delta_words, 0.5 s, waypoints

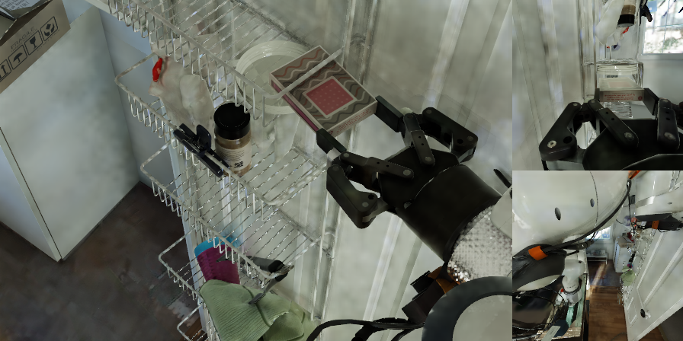R 94 564 452, -57 10 81, -82 1 -58, 65. Camera 1227, 0 82 57, 100 0 0

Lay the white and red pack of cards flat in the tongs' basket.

R right 19 down 10 near 66 tipnear 2 cw 4 close 11
